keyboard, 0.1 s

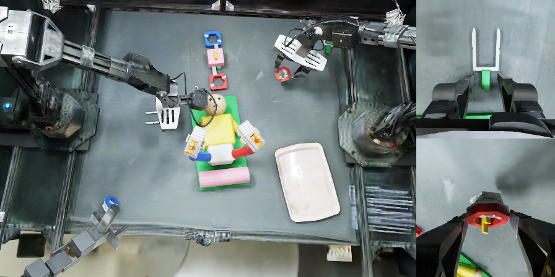R 244 842 452, -16 99 -2, 88 13 -46, 44. L -111 896 329, 0 100 0, -7 0 100, 35. Camera 909, 1 96 28, 100 -1 0

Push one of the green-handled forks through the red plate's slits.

R> a9 s2 e4 j1 x44 L> x2
